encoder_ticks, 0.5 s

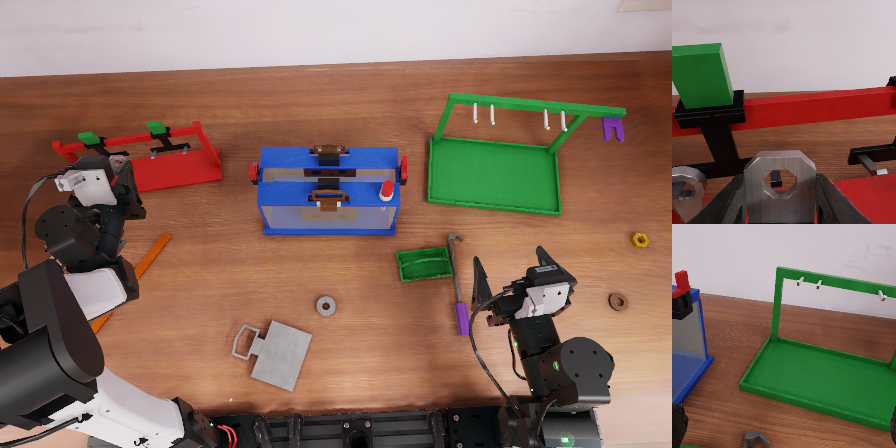R joints -3 1 0 -5 -9 -7, 243 -237 167, 99 9 -12, 11 -99 10, 91. L joints 26 110 38 61 26 6, 446 397 124, 98 2 -17, 2 -100 -2, 32. Camera 72 27 797, 35 -1 -94, -4 -100 0
2009,2062,2049,1986,1950,1970,91,2342,3298,2480,2740,2339,2121,32

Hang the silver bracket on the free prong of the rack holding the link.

2009,2062,2049,1986,1950,1970,91,2346,3320,2471,2752,2336,2125,0
